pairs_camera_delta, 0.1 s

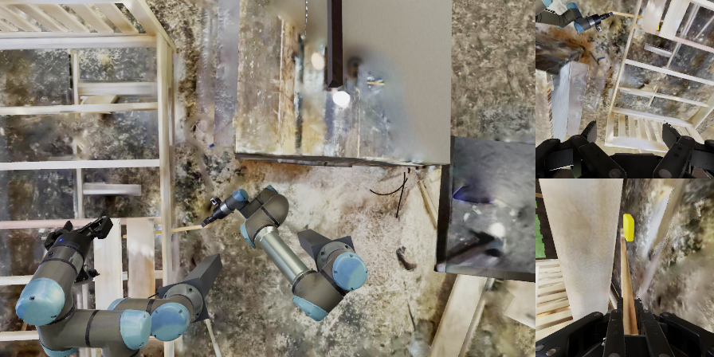R -356 258 1990, -72 55 43, 41 -16 90, 18. L -476 106 932, -17 -43 89, -96 27 -5, 88. Camera 1390, 2 -7 -100

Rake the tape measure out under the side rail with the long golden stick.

R: position x=+20 y=-4 z=-15 rotation rx=-1.0 ry=+2.1 rz=+0.3 grip=-18
